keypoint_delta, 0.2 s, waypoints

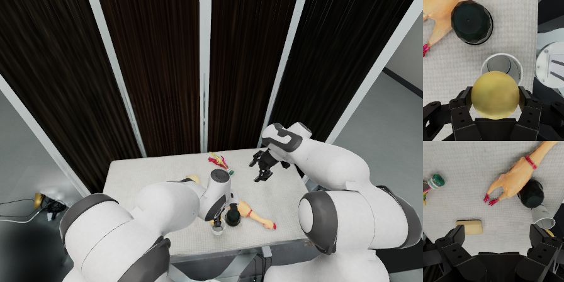R 231 821 603, -50 87 -6, 12 0 -99, 85. L 47 928 423, -1 100 -1, 10 -1 -100, 58. Camera 1071, 2 71 71, 100 -3 0

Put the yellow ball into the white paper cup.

R500500500500500505501500496 L492493488502500508501498499
